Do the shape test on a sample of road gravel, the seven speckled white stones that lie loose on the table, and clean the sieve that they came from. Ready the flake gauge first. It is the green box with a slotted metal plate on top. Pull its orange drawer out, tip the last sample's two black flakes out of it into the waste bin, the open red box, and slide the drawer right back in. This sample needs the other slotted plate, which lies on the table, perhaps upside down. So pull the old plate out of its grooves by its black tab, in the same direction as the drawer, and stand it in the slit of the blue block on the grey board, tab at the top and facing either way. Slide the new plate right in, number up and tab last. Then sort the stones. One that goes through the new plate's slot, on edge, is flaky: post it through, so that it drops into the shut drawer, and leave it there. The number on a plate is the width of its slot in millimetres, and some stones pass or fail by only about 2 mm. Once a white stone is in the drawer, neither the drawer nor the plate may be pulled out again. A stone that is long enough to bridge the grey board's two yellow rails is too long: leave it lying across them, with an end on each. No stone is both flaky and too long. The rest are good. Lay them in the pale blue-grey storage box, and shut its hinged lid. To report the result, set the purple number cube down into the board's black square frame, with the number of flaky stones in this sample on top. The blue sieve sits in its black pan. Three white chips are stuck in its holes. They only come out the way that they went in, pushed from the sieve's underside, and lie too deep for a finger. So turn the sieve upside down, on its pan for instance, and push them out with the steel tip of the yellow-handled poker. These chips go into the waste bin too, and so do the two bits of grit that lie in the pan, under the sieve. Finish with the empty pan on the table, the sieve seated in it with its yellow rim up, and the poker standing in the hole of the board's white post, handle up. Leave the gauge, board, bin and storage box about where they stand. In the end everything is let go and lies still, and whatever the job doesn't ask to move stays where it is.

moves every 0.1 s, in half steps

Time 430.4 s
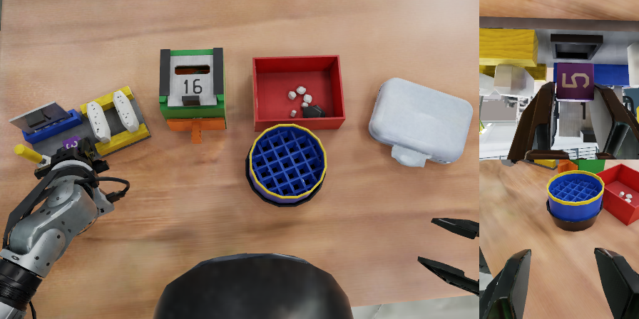C575 R561632259418540540548510587049e584596200 L432662299469566568410502457026e429618226

L500508500
L498508500
L498506500
L498506500
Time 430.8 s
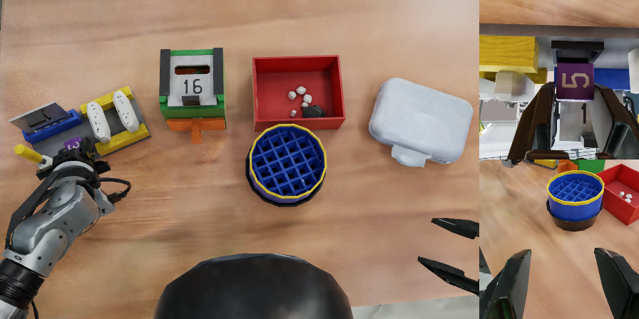C575 R561632259418540540548510587049e584596200 L432663299469566568410502457026e429618226

L498508502
L498510502
L498510500
L498504500
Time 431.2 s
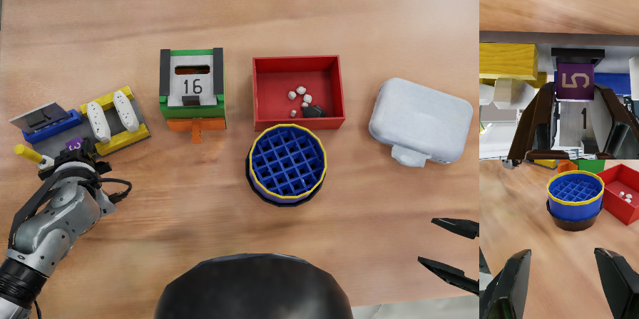C575 R561632259418540540548510587049e584596200 L432664299469566568410502457026e429619226

hold
hold
hold
L498504500498500500490
L498506500496500498490
